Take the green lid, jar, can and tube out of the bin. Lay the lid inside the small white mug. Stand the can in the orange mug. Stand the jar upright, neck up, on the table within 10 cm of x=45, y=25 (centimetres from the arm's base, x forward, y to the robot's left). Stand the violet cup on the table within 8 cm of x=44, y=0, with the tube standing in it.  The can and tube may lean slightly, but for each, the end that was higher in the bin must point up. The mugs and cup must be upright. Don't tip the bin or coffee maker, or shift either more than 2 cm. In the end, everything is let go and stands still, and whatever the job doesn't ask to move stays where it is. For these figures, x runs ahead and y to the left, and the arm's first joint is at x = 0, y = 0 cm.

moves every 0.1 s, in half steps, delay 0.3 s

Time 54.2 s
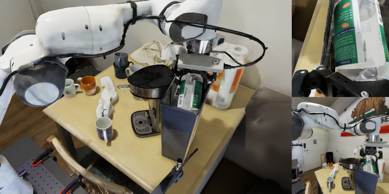C542 R542641417501600502402500522090e433580367

R495502503504500501460
R496502501502500500460
R498502502502498500460
R500502502500498500460
R500502502500498500460
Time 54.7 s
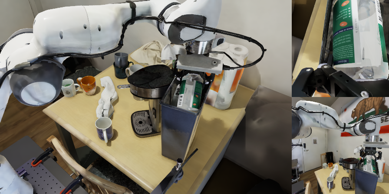C542 R542641418501600504403500522080e432579366

hold
hold
hold
hold
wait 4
R498484502
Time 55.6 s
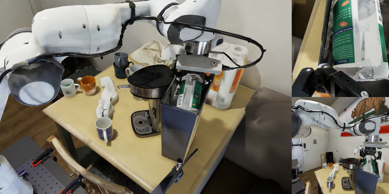C542 R541641418501600505402500522080e431578365

R494468501
R494444499
R493422496
R498402491498502500490
R502392490
R495394485501506496490
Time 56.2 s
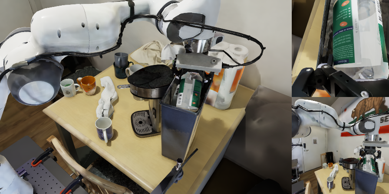C542 R541639419501600505402500521080e431578365

R490402479501508494490
R468426469504514493490
R444444455503518495490
R422464443506520493490
R409478436506522491490
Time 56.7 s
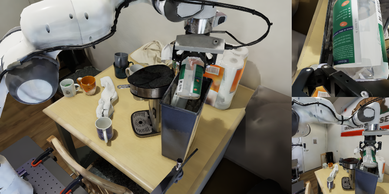C542 R539622417504600506402503522080e429576365

R398488433506524491490
R391494434506524489490
R388498439508526490490
R387502443509526488490
R388504452509526486490
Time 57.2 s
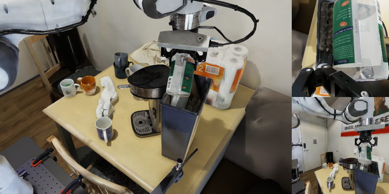C542 R529616412509599511405505529080e413563358

R390504458509526486490
R392504471512526484490
R394504479512526484490
R397506492512526484490
R399506505512526484490
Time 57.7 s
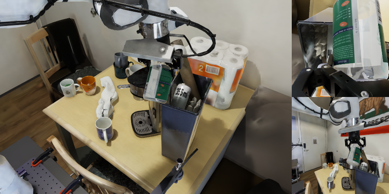C542 R511617406516598514409509541080e388554353

R402508520512524484490
R406508529512524484490
R412508537512522484490
R418506542514522484490
R423506547514520484490
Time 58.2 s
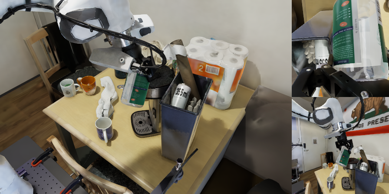C542 R493622406525595517416512553080e366553349

R426506552514520484490e421524475
R429504554512520484490e427524476
R429504556512520484490
R430502559512518484490
R430502559514518484490
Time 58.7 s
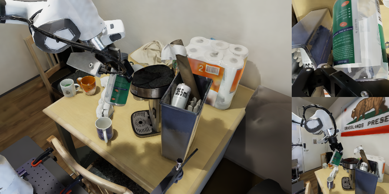C542 R478628414533592519424514563080e350556346

R430500561514518484490
R430500561513518486490
R429500563513518486490
R429498565513518486490
R429498567515518485490
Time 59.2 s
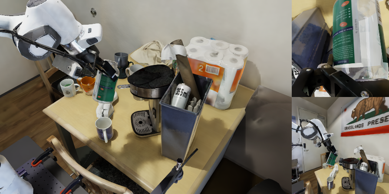C542 R464634424542589520432516571080e340560345

R426500568515516485490
R426502568515516485490
R426504568515516487490
R428508569515516487490
R428510570515516485490
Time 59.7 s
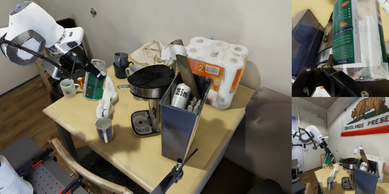C542 R452640434550584520441517579080e331566345

R430514571515516485490
R432518571515518485490
R436520568514518484490
R440522569514518484490
R440526569514518484490
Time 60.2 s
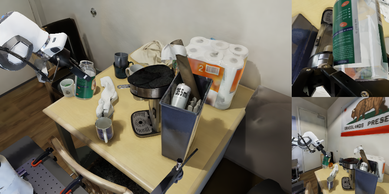C542 R439648443557580519450515586080e322572347

R439530573515516485490
R439532575515516485490e457552538
R438534579515514485490
R438538581515514487490
R437542583515514487490
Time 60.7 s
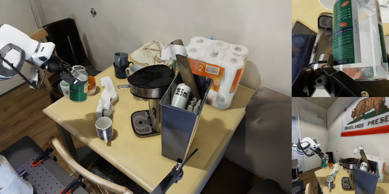C542 R429658449565574516462514592080e314580351

R437546583517514487490
R437550583517514487490
R438556581515514487490
R438560581515514487490
R439564577513512488490
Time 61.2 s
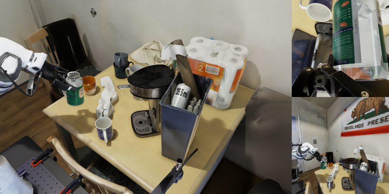C542 R421671454572568513473511596080e308589357

R439570575512512490490
R442574571510510492490
R445572568509508494490
R449556565509506496490
R452550561507502497490
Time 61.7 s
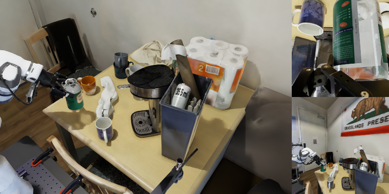C542 R416684459578562510483506598080e302602364

R451544557506500499490
R450542555
R450538555505500503490
R450530555505498503490
R450526555505498505490
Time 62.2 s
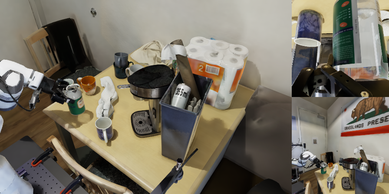C542 R415695461581558507488505599080e299612368

R450526553505498505490
R450526553505496505490
R450528551505496505490
R448528552505496505490
R450524553505496505490
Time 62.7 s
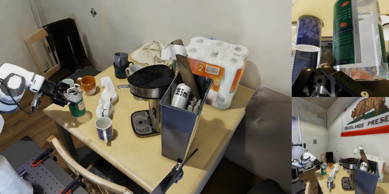C542 R415699462582557506489504599080e299616370

R450518555505496505490
R450512555505494505490
R448510552505494505490
R448510552505494507490
R448510552505494507490
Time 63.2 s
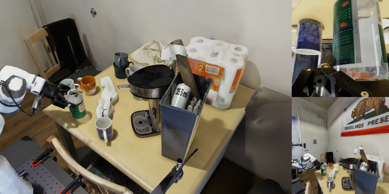C542 R415702462582556506490505599079e299617371

R453508547505496507490
R464508535503498505490
R477504520
R492502509
hold
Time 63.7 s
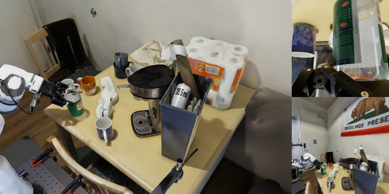C542 R410703467581558508488502599079e299618371

R505498497
R503498497
hold
hold
hold
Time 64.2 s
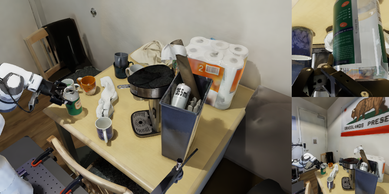C542 R408703469580559509488502599079e299618372

R498510498
R498522498502500502490
R498522498
R502524500
R503522505
R502520509
R501520513
R501520513
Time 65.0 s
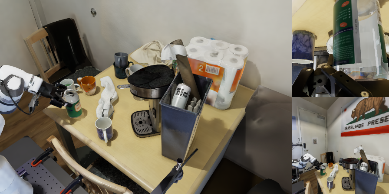C542 R408706467580559507489502599079e299618372

R501518515
R501514513
R499512514
R499510512
R498510512
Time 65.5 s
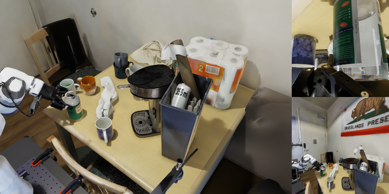C542 R408710467580559507490503599079e299620373

R498508512
R498508512
R498508512
R498508512
R498508510502498500514
R496508507502498502510
R495508505502498502510
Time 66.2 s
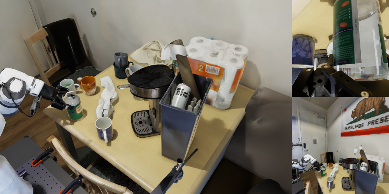C542 R409710467580559508489502599079e299621373

R495506503500500502506
hold
R502492498
R503490497
R503490497
